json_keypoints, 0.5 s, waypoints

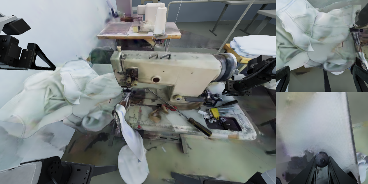R 437 -476 27, 28 -4 -96, -23 -97 -2, 21. L 271 354 322, 49 -1 -87, 0 -100 1, 98. Camera 61 5 476, 62 9 -78, 9 -100 -5
{"right": {"points": [403.7, -471.1, 142.5, 442.2, -456.5, 27.9, 432.6, -496.1, 27.0]}, "left": {"points": [211.5, 355.1, 426.7, 270.7, 295.0, 322.9, 271.1, 413.2, 322.1]}}

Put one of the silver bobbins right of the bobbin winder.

{"right": {"points": [410.3, -471.6, 131.4, 449.4, -462.1, 16.9, 440.2, -496.9, 16.5]}}
